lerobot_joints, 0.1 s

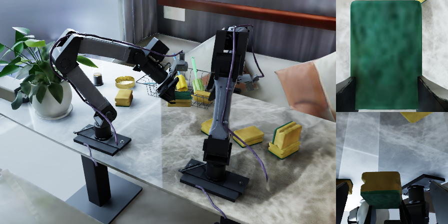R joints 13 102 90 -82 -14 75, 278 -92 157, -12 21 -97, -89 -46 1, 87. L joints -31 62 41 -26 19 18, 219 43 125, 38 -62 -69, -84 -54 2, 51. Camera -791 -494 757, 75 42 -52, 48 -87 0
{"right_j1.pos": 13.1, "right_j2.pos": 102.4, "right_j3.pos": 90.3, "right_j4.pos": -82.3, "right_j5.pos": -13.6, "right_j6.pos": 75.2, "right_grip.pos": 100, "left_j1.pos": -31.3, "left_j2.pos": 62.1, "left_j3.pos": 41.0, "left_j4.pos": -25.8, "left_j5.pos": 19.0, "left_j6.pos": 17.7, "left_grip.pos": 58}

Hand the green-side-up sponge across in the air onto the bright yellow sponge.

{"right_j1.pos": 13.3, "right_j2.pos": 102.2, "right_j3.pos": 89.8, "right_j4.pos": -82.1, "right_j5.pos": -13.6, "right_j6.pos": 75.4, "right_grip.pos": 100, "left_j1.pos": -34.0, "left_j2.pos": 64.8, "left_j3.pos": 44.6, "left_j4.pos": -24.2, "left_j5.pos": 19.8, "left_j6.pos": 18.2, "left_grip.pos": 51}
